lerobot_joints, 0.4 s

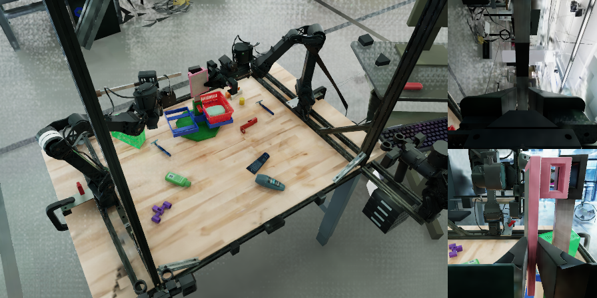R joints -32 90 39 50 -34 0, 152 -45 234, -3 100 -1, 100 3 -1, 6. L joints 11 73 37 34 -54 90, 202 152 288, 91 -42 0, 0 0 100, 14. Camera -791 462 1036, 57 -36 -74, -53 -85 0
{"right_j1.pos": -32.2, "right_j2.pos": 90.1, "right_j3.pos": 38.8, "right_j4.pos": 50.0, "right_j5.pos": -34.3, "right_j6.pos": -0.2, "right_grip.pos": 8, "left_j1.pos": 11.1, "left_j2.pos": 72.5, "left_j3.pos": 37.2, "left_j4.pos": 34.3, "left_j5.pos": -54.1, "left_j6.pos": 90.2, "left_grip.pos": 17}

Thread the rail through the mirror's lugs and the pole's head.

{"right_j1.pos": -27.2, "right_j2.pos": 88.3, "right_j3.pos": 36.9, "right_j4.pos": 50.2, "right_j5.pos": -19.9, "right_j6.pos": -0.1, "right_grip.pos": 0, "left_j1.pos": 11.1, "left_j2.pos": 72.5, "left_j3.pos": 37.2, "left_j4.pos": 34.3, "left_j5.pos": -54.1, "left_j6.pos": 90.2, "left_grip.pos": 0}
